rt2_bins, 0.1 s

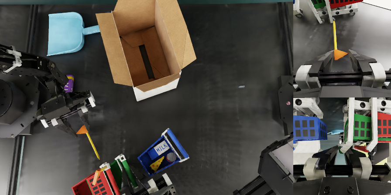R -196 69 128, 73 46 -50, -51 86 4, 11. L -78 226 51, -70 -33 -63, -42 91 0, 33. Camera -165 8 802, 24 3 -97, 1 -100 -3

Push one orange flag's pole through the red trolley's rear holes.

0 128 128 128 128 128 128 255 126 127 127 128 128 129 172
